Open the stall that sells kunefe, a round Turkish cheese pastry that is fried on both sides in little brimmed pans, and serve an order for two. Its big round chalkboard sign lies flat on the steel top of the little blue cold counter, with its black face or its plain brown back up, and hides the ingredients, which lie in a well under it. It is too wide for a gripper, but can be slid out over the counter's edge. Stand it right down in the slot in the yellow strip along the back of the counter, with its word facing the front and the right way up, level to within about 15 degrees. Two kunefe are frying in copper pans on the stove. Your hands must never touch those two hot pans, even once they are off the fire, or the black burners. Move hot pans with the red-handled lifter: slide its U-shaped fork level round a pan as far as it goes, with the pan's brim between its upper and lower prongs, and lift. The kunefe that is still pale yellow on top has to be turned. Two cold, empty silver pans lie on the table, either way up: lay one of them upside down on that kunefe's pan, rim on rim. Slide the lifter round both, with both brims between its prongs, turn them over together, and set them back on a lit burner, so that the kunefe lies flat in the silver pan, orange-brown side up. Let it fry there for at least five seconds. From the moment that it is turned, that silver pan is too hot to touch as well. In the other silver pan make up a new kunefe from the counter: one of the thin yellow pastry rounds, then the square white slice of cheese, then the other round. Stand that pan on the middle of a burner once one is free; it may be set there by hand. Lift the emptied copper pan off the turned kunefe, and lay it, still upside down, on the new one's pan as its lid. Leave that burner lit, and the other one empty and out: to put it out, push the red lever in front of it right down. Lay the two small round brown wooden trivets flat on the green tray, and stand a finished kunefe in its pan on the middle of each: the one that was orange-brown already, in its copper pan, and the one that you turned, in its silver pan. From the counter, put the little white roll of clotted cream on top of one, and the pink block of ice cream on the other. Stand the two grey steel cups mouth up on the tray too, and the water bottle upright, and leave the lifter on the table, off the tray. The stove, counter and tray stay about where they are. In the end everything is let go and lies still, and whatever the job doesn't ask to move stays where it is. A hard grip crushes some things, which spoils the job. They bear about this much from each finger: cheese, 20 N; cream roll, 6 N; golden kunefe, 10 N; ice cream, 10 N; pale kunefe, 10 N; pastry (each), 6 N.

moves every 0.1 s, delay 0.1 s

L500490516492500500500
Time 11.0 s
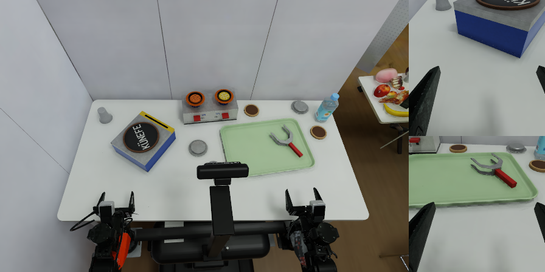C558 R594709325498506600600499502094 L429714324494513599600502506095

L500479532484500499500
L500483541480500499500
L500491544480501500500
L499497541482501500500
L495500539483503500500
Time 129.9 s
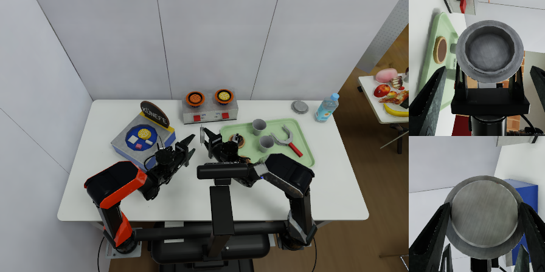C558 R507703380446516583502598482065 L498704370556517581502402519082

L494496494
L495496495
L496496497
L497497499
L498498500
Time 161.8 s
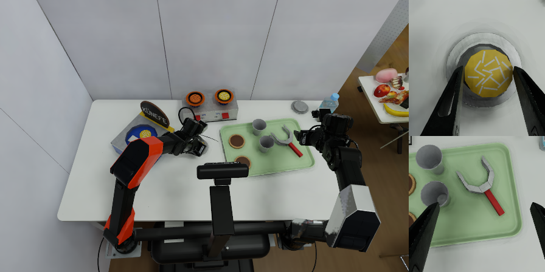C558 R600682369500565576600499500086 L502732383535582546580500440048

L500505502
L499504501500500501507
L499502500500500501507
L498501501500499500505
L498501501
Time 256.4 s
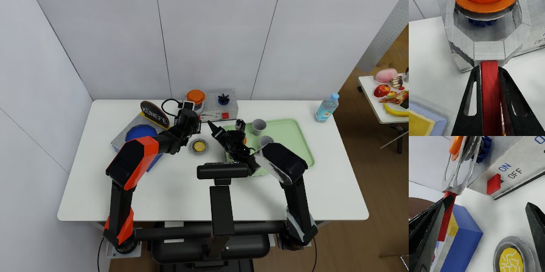C558 R516712395449518584556581517077 L493709404514549586599502483016

R499506484506490485500 L497499487
R499506485506490485500 L496499483
R499507485506490484500 L496498481
R500506484505490484500 L496495478
R500507483505490485500 L495491476
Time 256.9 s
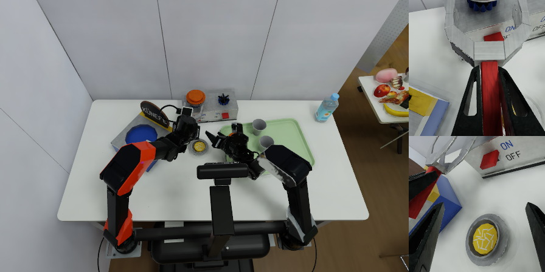C558 R516716388441525577572559536077 L491709396513550586599502483016

R499506484506491486500 L493484473499501499490
R498507485505491486500 L491479470497500499490
R498504489503493490500 L492481478
R498503489504493490500 L497487490
R498505486505491486500 L498496498
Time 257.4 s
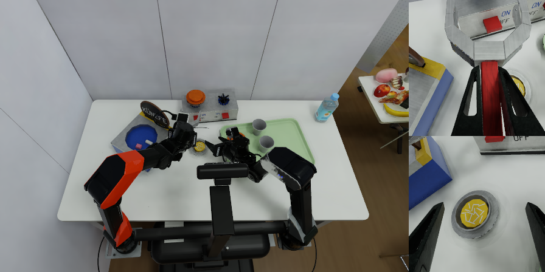C558 R516719382437532571577538551077 L489702386514551585599500483016

R498508483505490484500
R498506483506490484500
R498506483506490484500
R498506484505490485500
R498503490503494491500
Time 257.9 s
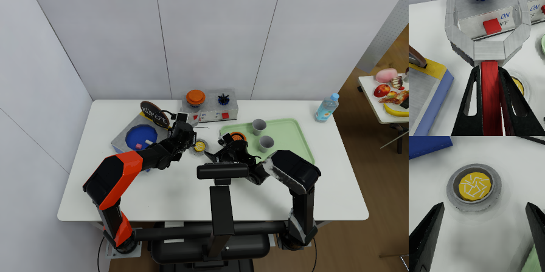C558 R516723374437544564574509567077 L489702386514551585599501483016

R497503494502496494500
R495505496503495493500
R495504497502496495500
R494502501
R494503503
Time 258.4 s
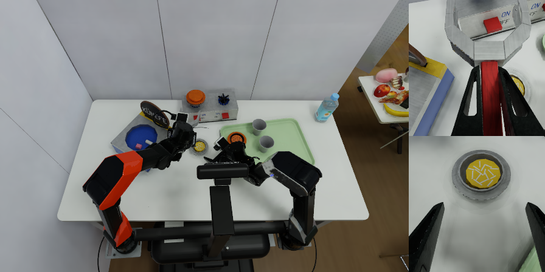C558 R514725372437548561570501572077 L489702386514552585599501483016

R494505505501499499500
R494503504
R494502504
R494501504
R496501503
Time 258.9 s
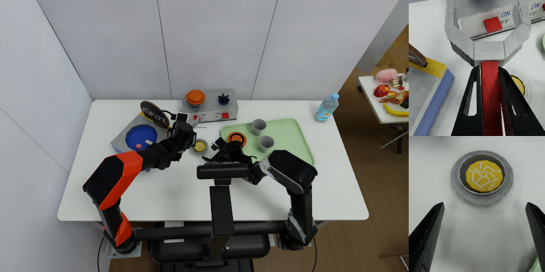C558 R512727374437548561569499572077 L489702386514552585599501483016

R498500501
R498499501
R498498501
R498499501
R498499500
R499499500
hold
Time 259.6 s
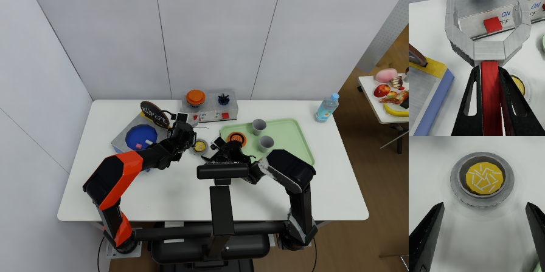C558 R512727374437548561569499572077 L489702386514552585599501483016

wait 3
R490506509
R480513518
R483514515
R486514512
R486512512
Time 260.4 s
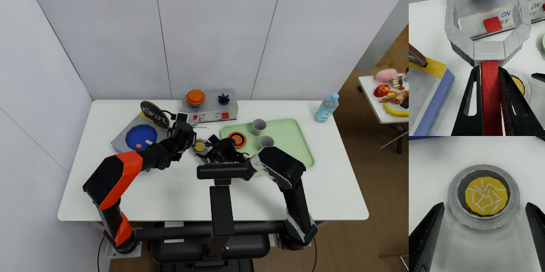C558 R506731379437548561569499572077 L489702386514552585599501483016

R486509512
R491510508
R494506505
R496504504
R498503501499501499468
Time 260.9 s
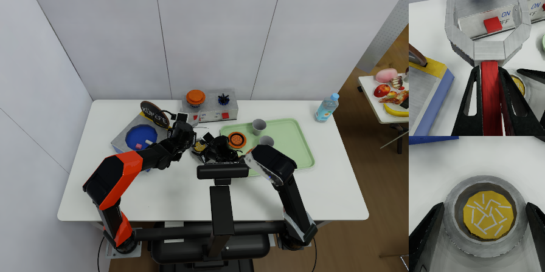C558 R501733383436547561569499572077 L489702386514552585599501483016

R500503500499501499468
R499501499499500500480
R500501499499500500480
R500501499499500500480
R500492499
R500483500
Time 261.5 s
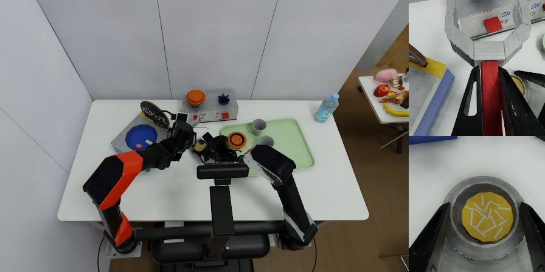C558 R501733383438549561570499572065 L489702386514552585599501483016

R500477500
R499470501
R499477501502500502490
R498487501
R499495501
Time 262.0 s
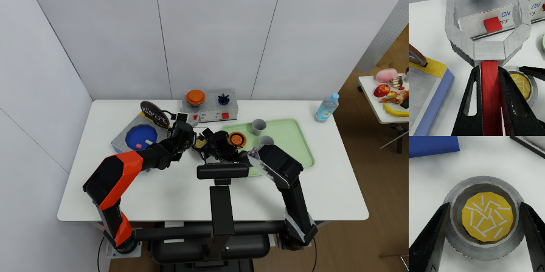C558 R501726383438549561570499572065 L489702386514552585599501483016

R499497500
R499497501
R499497501
R499497501
hold
hold
